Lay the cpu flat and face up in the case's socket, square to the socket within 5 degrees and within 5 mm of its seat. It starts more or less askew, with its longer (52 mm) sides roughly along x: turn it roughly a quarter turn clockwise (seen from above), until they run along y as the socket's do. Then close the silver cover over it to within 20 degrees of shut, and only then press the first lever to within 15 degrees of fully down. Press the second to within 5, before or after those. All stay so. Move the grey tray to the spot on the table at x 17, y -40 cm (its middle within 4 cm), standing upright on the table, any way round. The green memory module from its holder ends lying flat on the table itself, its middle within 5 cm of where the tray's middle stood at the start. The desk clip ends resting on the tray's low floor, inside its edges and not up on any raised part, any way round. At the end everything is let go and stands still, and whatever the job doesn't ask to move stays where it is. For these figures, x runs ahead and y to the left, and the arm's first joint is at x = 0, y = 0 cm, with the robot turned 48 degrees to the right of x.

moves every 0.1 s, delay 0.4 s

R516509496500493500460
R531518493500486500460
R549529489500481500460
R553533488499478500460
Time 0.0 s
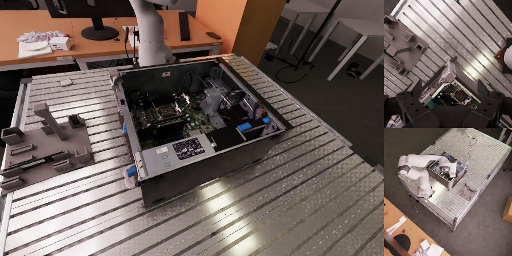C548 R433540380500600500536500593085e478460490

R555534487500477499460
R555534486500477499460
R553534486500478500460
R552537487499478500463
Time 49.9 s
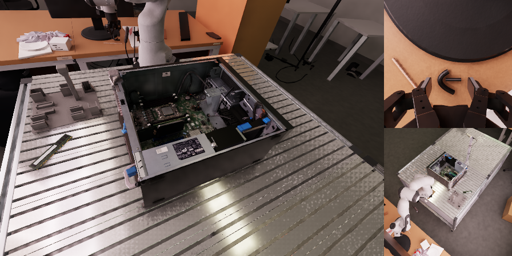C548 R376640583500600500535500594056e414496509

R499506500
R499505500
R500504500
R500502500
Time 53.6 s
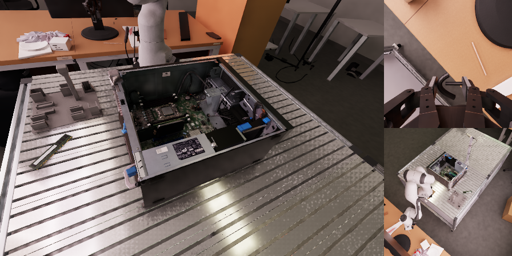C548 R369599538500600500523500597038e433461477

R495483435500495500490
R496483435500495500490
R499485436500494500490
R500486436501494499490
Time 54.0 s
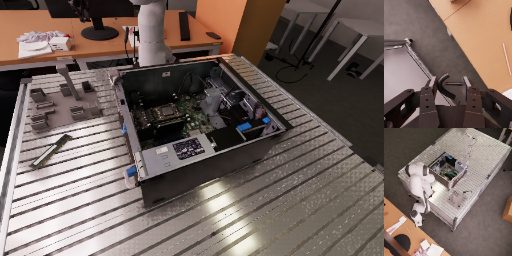C548 R365591511500600500515500599038e444455468

R503488435500494499490
R505488435500493500490
R509489435500493500490
R512491434500494500490
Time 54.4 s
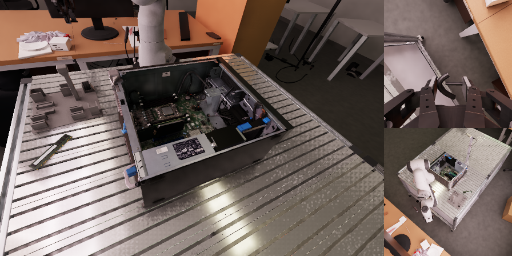C548 R362585483500600500505500600038e454452461

R514492434500493500490
R515493436500493500490
R519495437500493499490e508500501
R521496437500492499490e505500501
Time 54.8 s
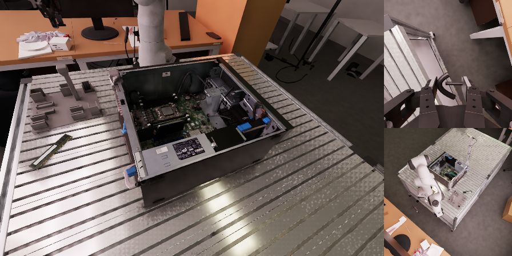C548 R363580455500600500494500600038e461452456

R523498438500492500490
R524499440500492500490
R526500439500492500490
R526500439500492499490
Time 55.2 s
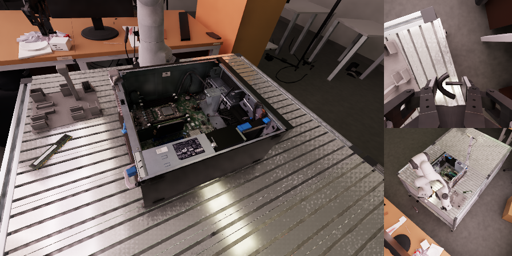C548 R370578427500600500482500598038e466452454

R525501439500492499490
R525501439500492499490
R526501439501492500490
R526501439501492500490
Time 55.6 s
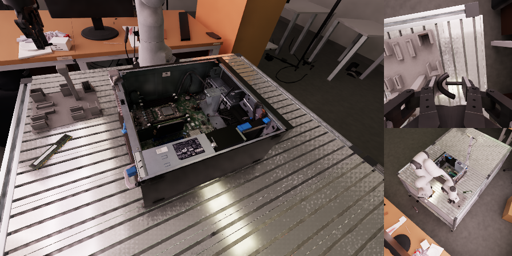C548 R380577400500600500469500595038e466452451

R523516445501493500490
R519530451501494500490
R509553472500496500490
R502563489
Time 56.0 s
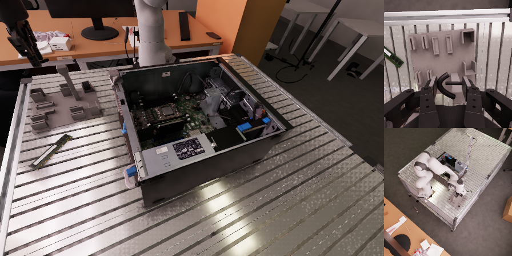C548 R391578373500600500457500590038e460453445

R497559501
R498548500
R499520498e492509485
R499504500e503502493
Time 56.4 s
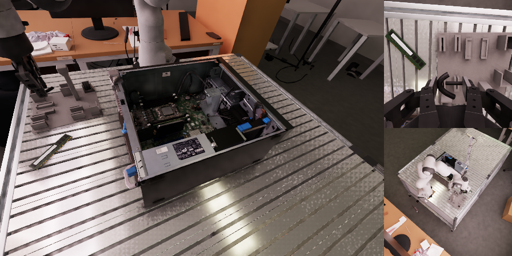C548 R398593356501600500450501586038e445457435

R499496500
R500498501
R500501502
hold
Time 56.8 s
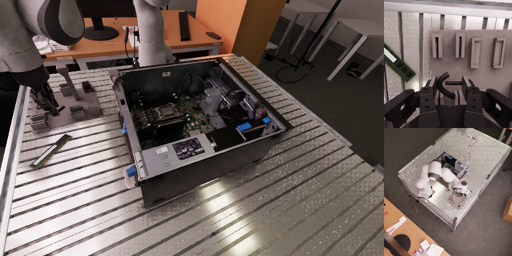C548 R397610357501600499450501587038e433464428

hold
hold
hold
R498515500
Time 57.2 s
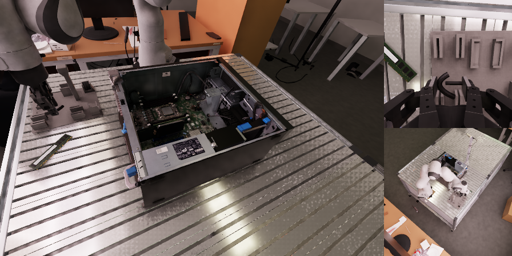C548 R397609357500600500450500587038e434464427

R497530500
R498531499
R498518498
R499501498
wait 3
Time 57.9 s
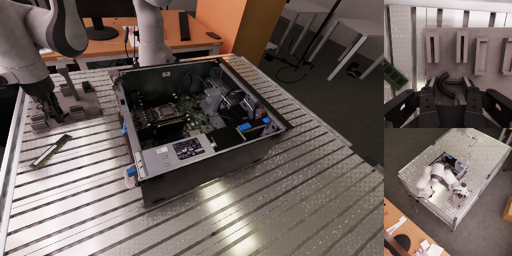C548 R397619357501600500450500586038e429468423

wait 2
R500500501501500500514
R500500501501500500513
R499488500500500500513
R499476499500500500507
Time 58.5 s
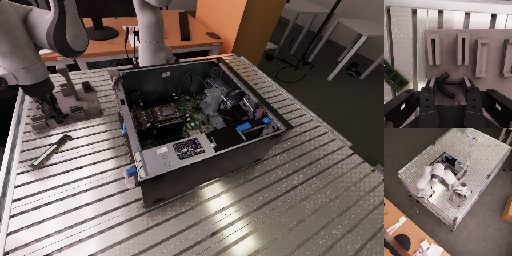C548 R397619357500600500450500586038e429469422

R501462501
R503457501
R502463501
R501470501
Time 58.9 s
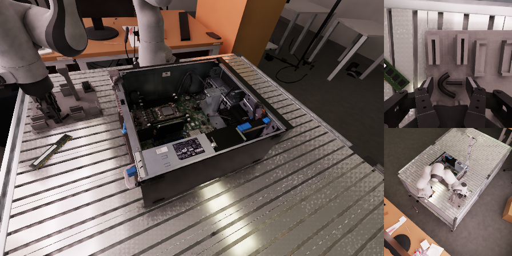C548 R396616356500600500450500587051e431467424

R501487501
R501497501
R502503500
R501502500
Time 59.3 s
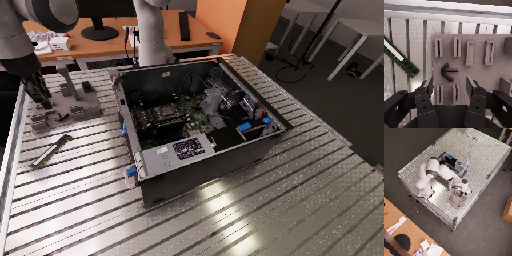C548 R396600356499600501450499587051e440460431

hold
hold
hold
hold
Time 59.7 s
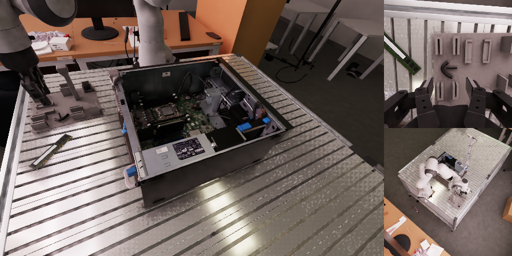C548 R397598357500600501450499587051e442459433

hold
hold
hold
hold
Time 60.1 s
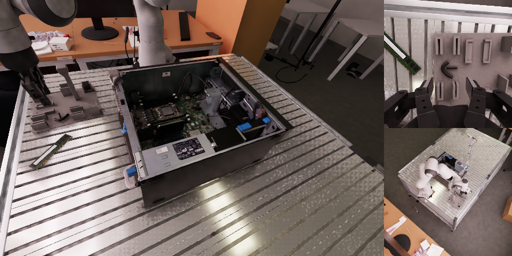C548 R397598357500600501450500586051e441459433

hold
hold
hold
hold
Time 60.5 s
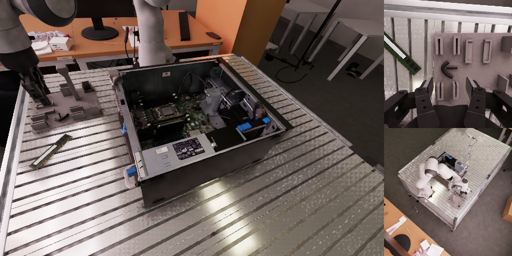C548 R397598357500600501450500586051e441459433

hold
hold
hold
hold
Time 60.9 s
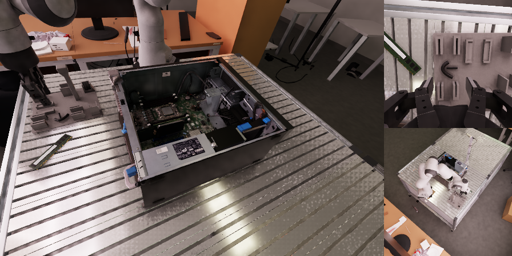C548 R397598357500600501450500586051e441459433

done
